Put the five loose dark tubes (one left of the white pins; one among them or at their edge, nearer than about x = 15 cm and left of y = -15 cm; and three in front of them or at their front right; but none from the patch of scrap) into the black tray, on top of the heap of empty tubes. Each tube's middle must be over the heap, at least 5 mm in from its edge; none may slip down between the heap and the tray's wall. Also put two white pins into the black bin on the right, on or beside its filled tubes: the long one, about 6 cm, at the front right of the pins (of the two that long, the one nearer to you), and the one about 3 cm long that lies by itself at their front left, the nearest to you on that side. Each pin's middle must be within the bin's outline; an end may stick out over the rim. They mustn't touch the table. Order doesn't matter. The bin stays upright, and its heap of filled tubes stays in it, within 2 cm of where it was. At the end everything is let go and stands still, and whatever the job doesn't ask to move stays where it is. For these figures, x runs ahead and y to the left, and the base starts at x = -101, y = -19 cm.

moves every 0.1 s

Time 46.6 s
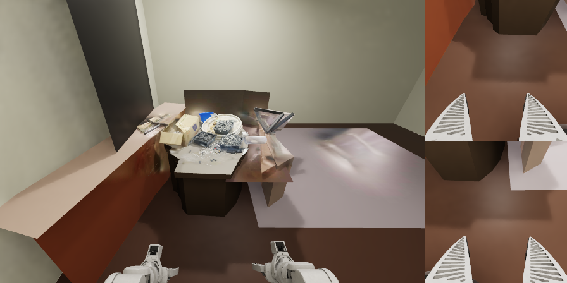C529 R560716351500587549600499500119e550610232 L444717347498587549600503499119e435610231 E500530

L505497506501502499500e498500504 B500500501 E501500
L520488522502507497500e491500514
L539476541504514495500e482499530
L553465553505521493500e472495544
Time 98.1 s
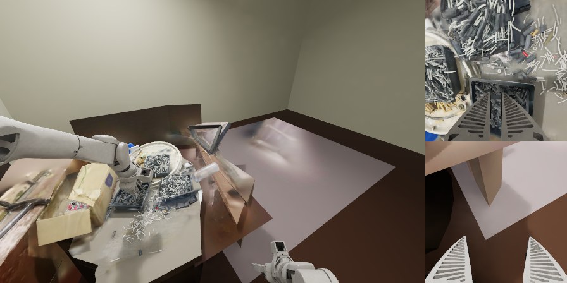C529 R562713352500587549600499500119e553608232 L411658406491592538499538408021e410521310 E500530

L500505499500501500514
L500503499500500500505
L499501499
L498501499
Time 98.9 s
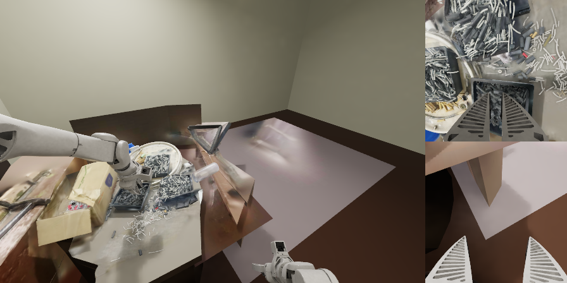C529 R562713352500587549600499500119e553608232 L411655406492592538499538408021e409520310 E500530

L499484500
L498488499
L498495499
L497500499
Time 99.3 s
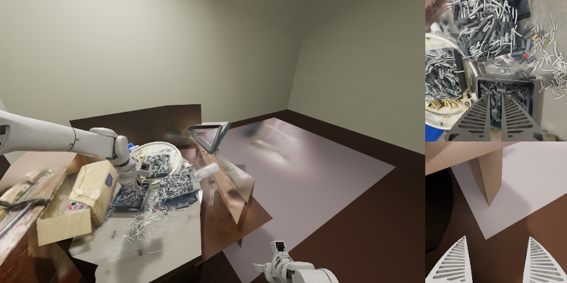C529 R562713352500587549600499500119e553608232 L411651406492592538499538408020e408517309 E500530

L497501498
L497501498
L498501498
hold
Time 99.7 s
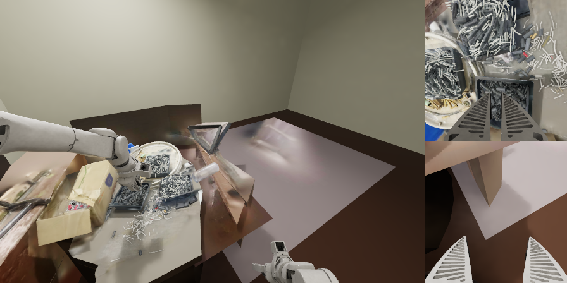C529 R562713352500587549600499500119e553608232 L411651406491592538498538408020e408517309 E500530

hold
L504502496499504500500e498500499
L517506485497513501500e495498496
L534512468493524501500e492496494
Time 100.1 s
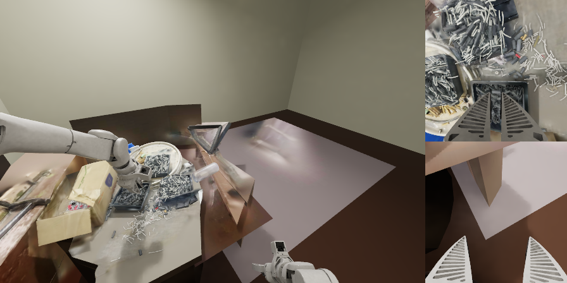C529 R562713352500587549600499500119e553608232 L415653401494593536486535407020e407516308 E500530

L545517447489533501500e490495491
L546520426485539502500e487494489
L539519410483542504500e487494488
L527517403483541505500e487494487
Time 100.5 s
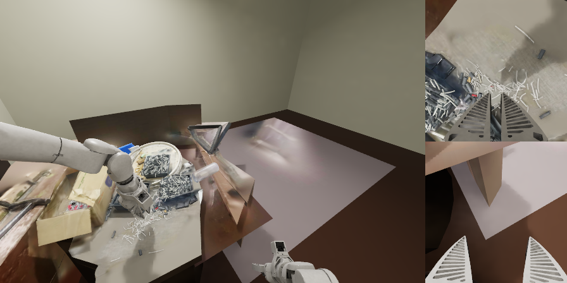C529 R562713352500587549600499500119e553608232 L428661370502599515436513424020e402515304 E500530

L515511409485536504500e488495488
L506506427488529503500e490496490
L502502456492518502500e494498494
L502500482497507501500e498500498
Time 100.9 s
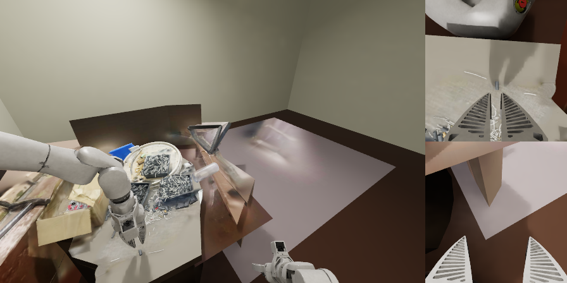C529 R562713352500587549600499500119e553608232 L430664345500600500414500450020e399513300 E500530

L502500495
hold
hold
hold
L501506498500499500500
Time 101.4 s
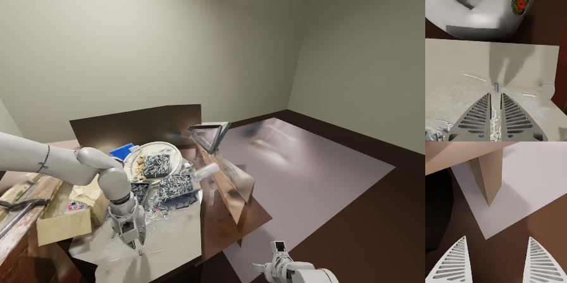C529 R562713352500587549600499500119e553608232 L430664344500600500413500450020e399514300 E500530

L502511496500497500500
L503514494500497499500
L504513494499498499500
L504512494
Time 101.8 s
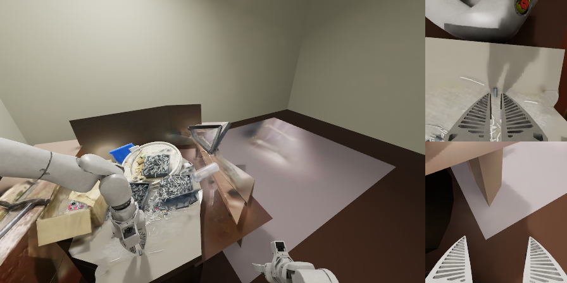C529 R562713352500587549600499500119e553608232 L431668342500600500415500447020e399516301 E500530

L504511496
L503508498
L502505500
L501505501
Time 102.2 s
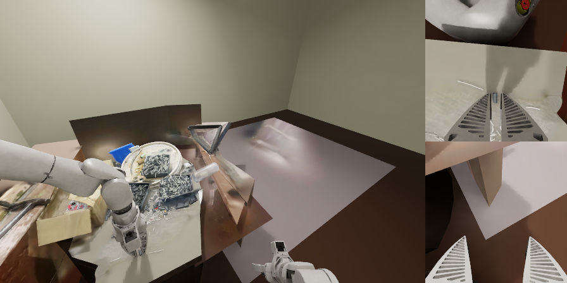C529 R562713352500587549600499500119e553608232 L431671341500600499415500447020e400517302 E500530

L501504502
L500503502
L500502503501499500487
L501501503501499500487
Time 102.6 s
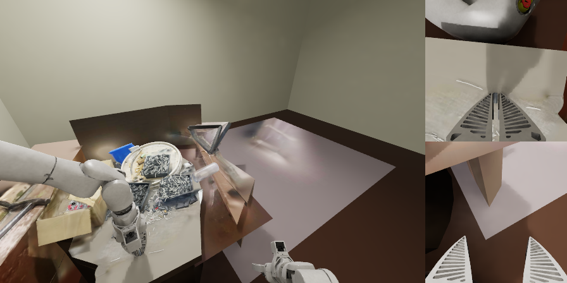C529 R562713352500587549600499500119e553608232 L431672341500600500416500446006e400518302 E500530

L502501501
L502501500500501500505
L502501500500501500505
hold
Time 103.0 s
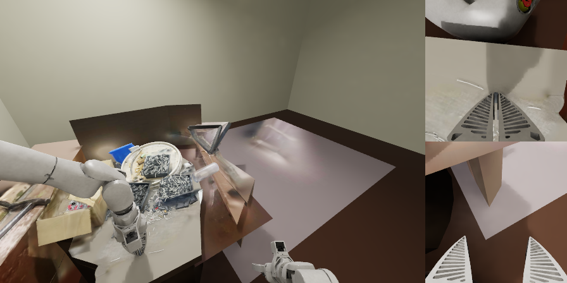C529 R562713352500587549600499500119e553608232 L431672341500600500415500447007e400518302 E500530

L501495500
L501489500
L501485500
L501485499
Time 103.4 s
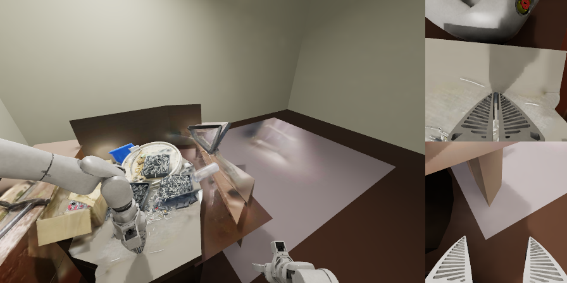C529 R562713352500587549600499500119e553608232 L431668342500600501415500447007e399516301 E500530

L501485499
L501491498
L502496499
L501500498
